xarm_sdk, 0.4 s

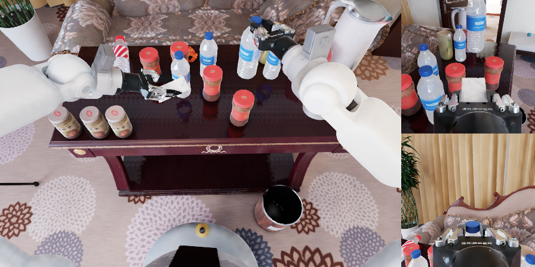R 657 -114 348, 90 39 -16, 39 -92 -3, 30. L 566 101 180, 37 -77 -51, -90 -43 1, 50. Camera 74 -1 764, 49 3 -87, 5 -100 0
right.set_servo_cartesian([657.2, -114.2, 348.4, -169.2, -80.4, 12.5])
right.set_gripper_position(245)
left.set_servo_cartesian([566.3, 100.7, 180.5, 179.4, -59.1, -63.8])
left.set_gripper_position(410)

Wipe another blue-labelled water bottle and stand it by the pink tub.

right.set_servo_cartesian([686.1, -175.0, 324.5, -168.1, -79.7, 5.0])
right.set_gripper_position(0)
left.set_servo_cartesian([584.8, 123.3, 213.0, 179.7, -59.4, -62.7])
left.set_gripper_position(55)
